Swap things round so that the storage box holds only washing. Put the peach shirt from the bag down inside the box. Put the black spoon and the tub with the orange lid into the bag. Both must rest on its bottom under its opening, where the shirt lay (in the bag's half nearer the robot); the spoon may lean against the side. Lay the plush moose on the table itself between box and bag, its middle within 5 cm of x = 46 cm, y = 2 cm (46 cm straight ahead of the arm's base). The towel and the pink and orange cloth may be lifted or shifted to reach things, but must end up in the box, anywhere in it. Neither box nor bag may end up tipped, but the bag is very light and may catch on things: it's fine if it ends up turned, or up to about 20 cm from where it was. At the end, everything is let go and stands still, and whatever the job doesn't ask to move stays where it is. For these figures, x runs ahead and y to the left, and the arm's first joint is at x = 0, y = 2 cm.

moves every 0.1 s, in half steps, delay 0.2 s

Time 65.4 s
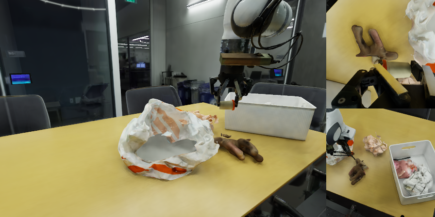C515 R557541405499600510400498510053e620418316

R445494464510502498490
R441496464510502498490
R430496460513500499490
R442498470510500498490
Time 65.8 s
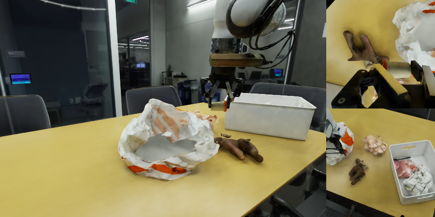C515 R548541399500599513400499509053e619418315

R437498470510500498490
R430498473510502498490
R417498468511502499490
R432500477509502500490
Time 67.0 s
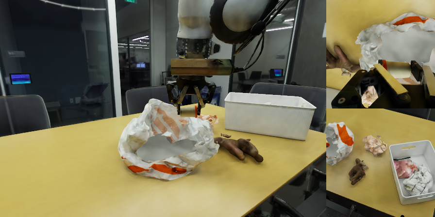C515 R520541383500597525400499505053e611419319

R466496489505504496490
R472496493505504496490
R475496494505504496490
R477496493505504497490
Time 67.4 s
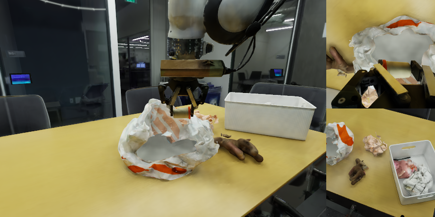C515 R515541380500597526400499504053e609420321

R479496492505504497490
R480496494505504496490
R485494496503504496490
R488494499
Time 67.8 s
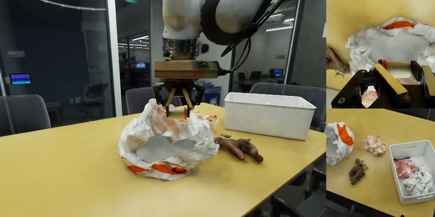C515 R512542379500596527400499504053e607420323

R495494503
R496494502503504496490
R496494502503504496490
R496494502503504496490
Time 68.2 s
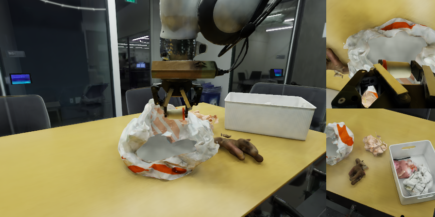C515 R510542378500596527400499504053e607421323

R496496502
hold
hold
hold
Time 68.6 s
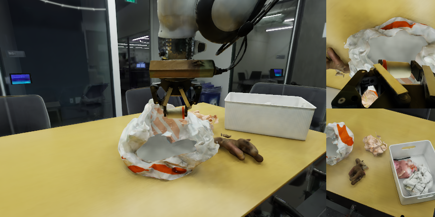C515 R510541378502596528400501505053e606421323

hold
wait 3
R498528510504500500490
R496556520509502500490
R493576523511502499490
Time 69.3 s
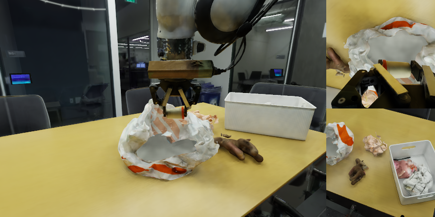C515 R510541378503596529400501506053e605421325

R489594523508502503490
R485600525506502504490
R483594526504502505490
R482594528
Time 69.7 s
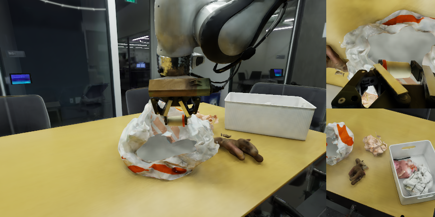C515 R511550382505593535400503507053e601424330

R482594528
R483588526
R485584525
R485574520498498505490
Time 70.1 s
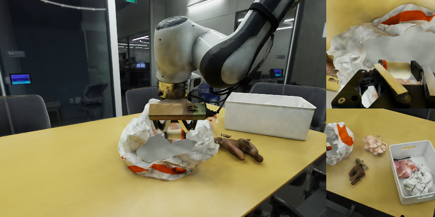C515 R511564387506592538400503509053e595429339

R485562516498498505490
R485552511498498505490
R486542507496498506490
R486534504496498506490
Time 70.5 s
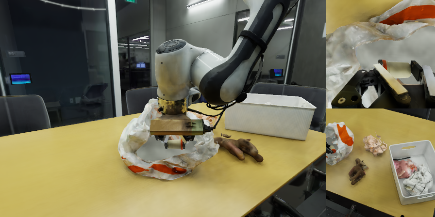C515 R511575392506592538400503509053e590434346

R487524500496498506490
R488520499496498506490
R488518497498498505490
R490518498498498505490
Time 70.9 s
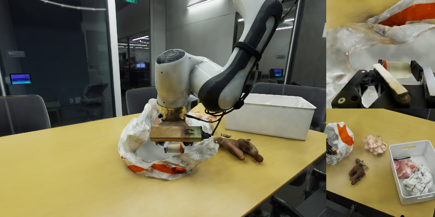C515 R511580394506592538400503509053e588438349

R490520498498498505490
R490522498495498504490
R491518495495498504490
R490512493496498506514
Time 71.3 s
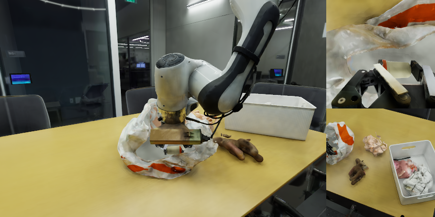C515 R511582395506592539400503509053e586439350

R489508492496498506513
R491504491496498506513
R491502491496498506508
R493502490496498506500
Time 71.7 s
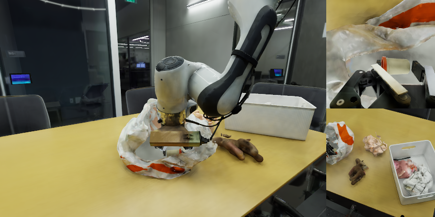C515 R510583395506592538400503509063e586440351

R496504491
R500504491
R504502494
R506502495
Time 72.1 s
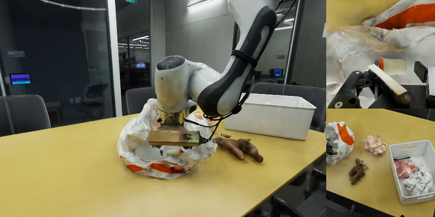C515 R509583395504593537400500508067e586440351

R505500497
R505498497
R504496498
R502496499
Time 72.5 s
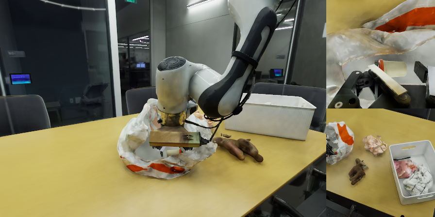C515 R509584394503593537400500508067e586440351

R502496499
R502496499
R501496502
R501494502
R501494502
R500496500
R502496499
R502496499
R502496499
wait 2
R499456483
R497414466
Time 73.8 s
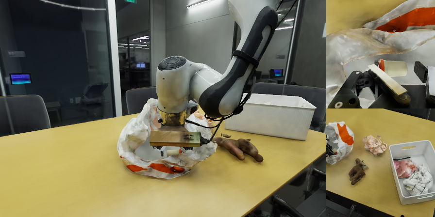C515 R509584394503593537400500508067e586440350

R498376448
R505352440
R518342445501498493500
R530342455500498491500
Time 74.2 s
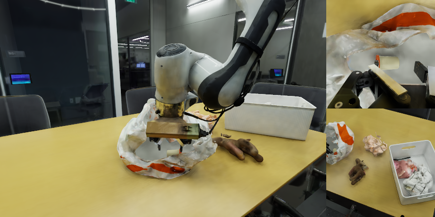C515 R506574390501593537400498509067e590435345

R555356490496486491500
R575370523490476489500
R587402550490472489500
R589428562490472489500
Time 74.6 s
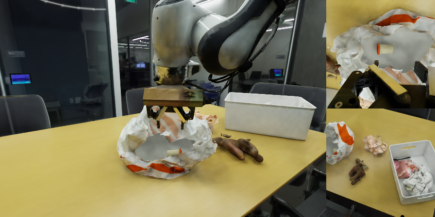C515 R508551384501593538400498506067e600424331

R581448559489472492500
R554472539490478493500
R548482542491478495500
R548490546490476498500
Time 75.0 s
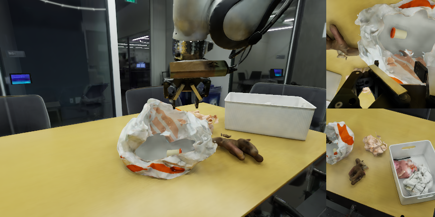C515 R520538394501594535400503495067e610420322

R556492558489474496500
R544494548490480498500
R546496551490480498500
R546500551490478498500
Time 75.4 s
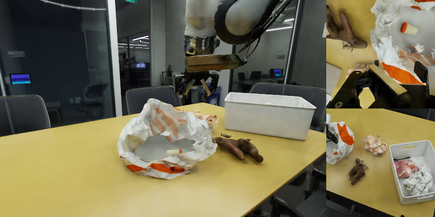C515 R528536401500595532401505486067e613419320

R555502560490474498500
R543502549493480499500
R544504552493480499500
R547504553493478499500
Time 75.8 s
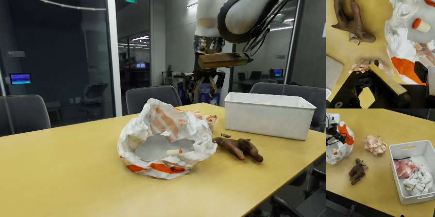C515 R536536409499596529403506478067e615419321

R553504561490474498500
R542504551491480500500
R543506555491478500500
R541508560491476500500
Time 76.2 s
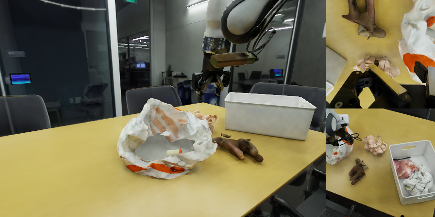C515 R544536417499596527405507469067e616419322

R548508570490474498500
R535508561493480499500
R533510566493480499500
R533514571490478498500
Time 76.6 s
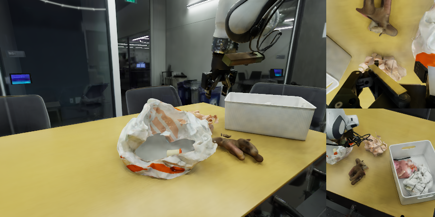C515 R553536424498597525408508461067e617419324

R542514580488474499500
R530514570490480498500
R536514572490478498500
R538516573488478497500
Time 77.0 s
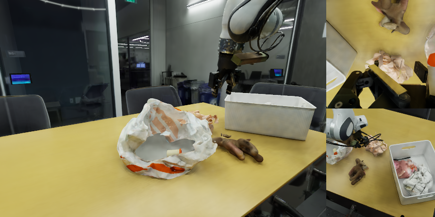C515 R561536431497597523412508453067e618419327

R545514578486474498500
R535514565488480497500
R538514571488478497500
R538516573488478497500
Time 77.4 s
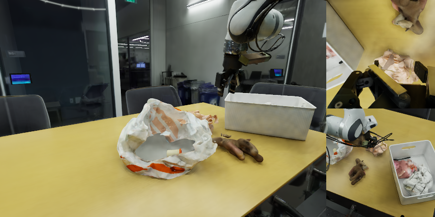C515 R569537440497598520417508446067e618420331

R546516580486474498500
R534514568488480499500
R538516571488478499500
R539518574488478499500
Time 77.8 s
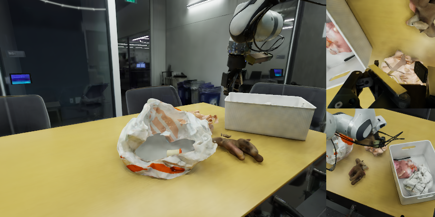C515 R577537448497598517422509438067e618422337

R546518580487474500500
R534516568487480501500
R538518573487478501500
R540520576487476500500
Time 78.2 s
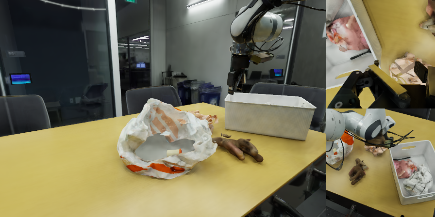C515 R584538456498599515428509432067e618424342

R548520584487474500500
R535518570489480501500
R537520573490480502500
R539522574487478501500
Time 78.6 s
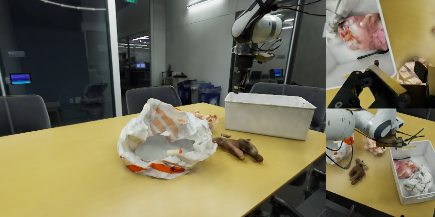C515 R592538464499599512434508425067e618427349

R547522582487474501500
R536520572488480503500
R539524574488478503500
R541526578488476503500
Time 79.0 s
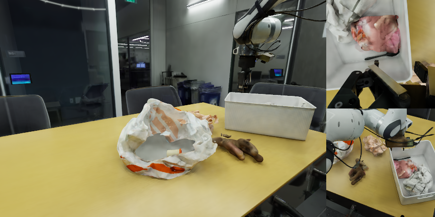C515 R600539472501600509440508420067e619431355

R544526581488476503500
R536526572488480503500
R533528566489480505494
R525528559491482504494
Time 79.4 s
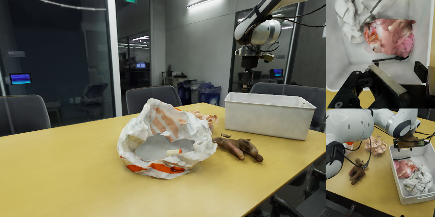C515 R608540480502600506447506415067e620436362

R521526554491482504495
R518524549491484504500
R516522543491486504500
R513522538494488505500
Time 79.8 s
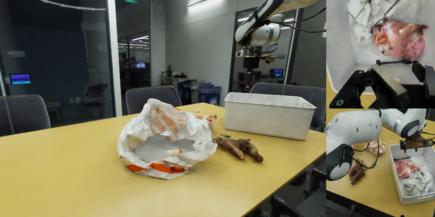C515 R613541487502600504453504412060e621441369

R512522534494488505500
R512524530494488505500
R511522528494490505500
R511522528494490505500
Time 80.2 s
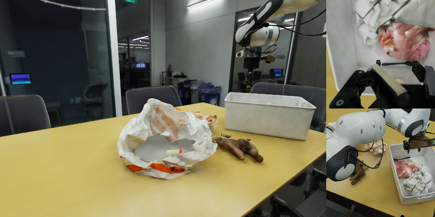C515 R615541490502600503456504410060e622444371

R507522523494490505500
R505522520494492505500
R501522515494492505500
R500522513494492505500
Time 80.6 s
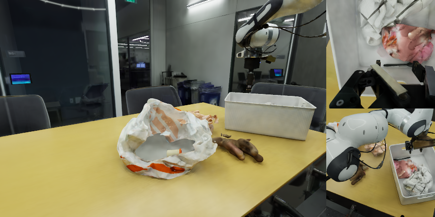C515 R617541492503600502457503410060e622446373

R499520512494494505500
R499520512494494505500
R497516512496494506500
R495510513498496505500
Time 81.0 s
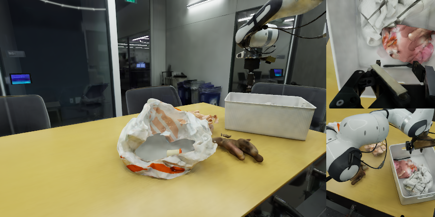C515 R618542492503600501458502409060e623448374

R493502510
R494494505
R494492501
R496494497
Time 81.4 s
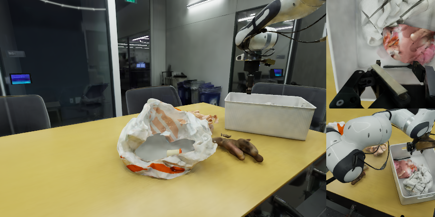C515 R618545494501600499460500408060e623451377

R500496496
R502500495
R502500495
R502500495
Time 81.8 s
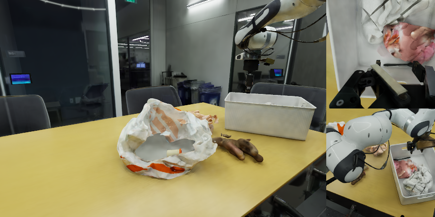C515 R617544495500600499461500408060e623451377

R502500495
R502500495
R502500495
R502500495
R502500495
R500500496
R500498496
R500498496
R501496497
R501496497
hold
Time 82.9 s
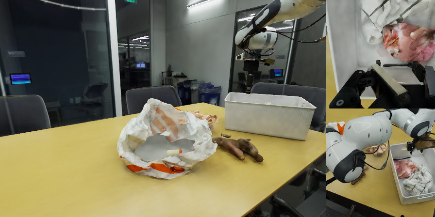C515 R617544494500600499461499408060e623451377

hold
hold
hold
R500502504
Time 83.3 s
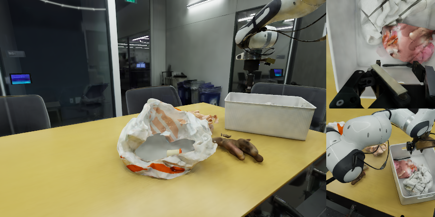C515 R617544493500600499461499408060e623450377

R500502504
R498532501502490499500
R496560497502480499500
R497580495502472499500
R495596494502468499500
R496602497502464499500
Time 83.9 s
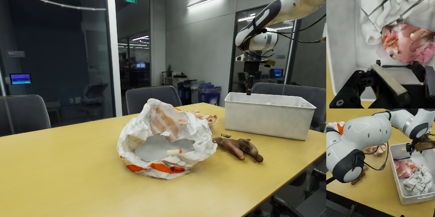C515 R617548493500600499464499407060e623450377

R496596502502466499500
R500590504502470499500
R501584506502474499500
R502580508502482499500
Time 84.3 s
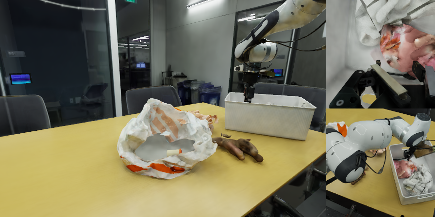C515 R616561490500600499478499402060e623453378

R501578511502488499500
R501572513502490499500
R500566513502492499500
R501556515502494499500
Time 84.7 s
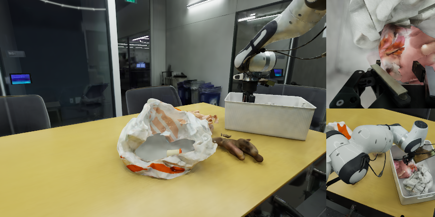C515 R616572489500600499485499401060e624456380

R501540515502494499500
R501534515
R501528517
R501530517
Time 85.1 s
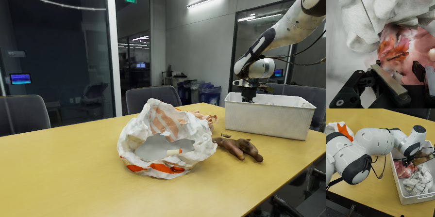C515 R616579489500600499485499401060e624459382

R501530517
R501532517
R501534517
R501530517
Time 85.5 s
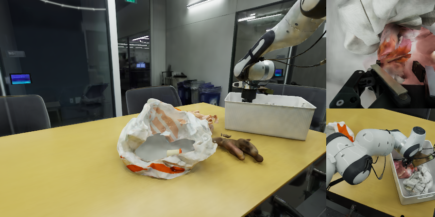C515 R616582489500600499485499401060e624461383

R500524518502494499460
R500522518501496497460
R501522515499496498460
R500524509497496499460
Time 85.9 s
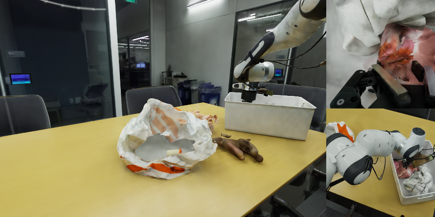C515 R616583490500600500486500401053e624461383

R500528504497496499460
R500534500495496498466
R498534496495496498471
R497532499496496500471
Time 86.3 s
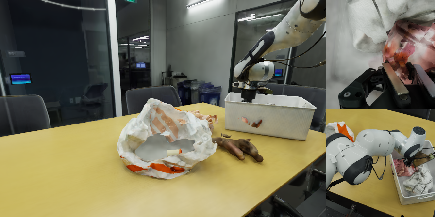C515 R617582491500600502486502401030e624461383

R495530498496496500471
R495530498
R495528498
R495528498
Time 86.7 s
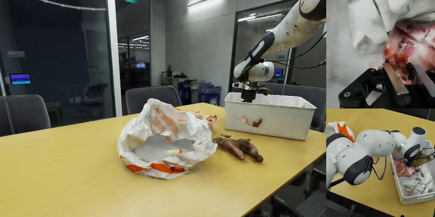C515 R617582491501600502486502401029e624462384

R495528498
R495528498
R495528498
R495528498
R495528498
R495528498
R495528498
R495528498
R495528498
R497504499494498501490
R502478499492498502490
R506454499490498502490
R509432500491498504490
R514412507491496504490
R518396511491496504490
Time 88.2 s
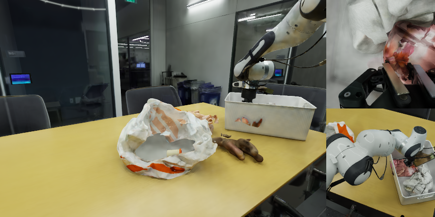C515 R617580491500600500486500401029e624461383

R525384521491498504490
R531378529492498506490
R541378531493498508490
R548384533491498509490
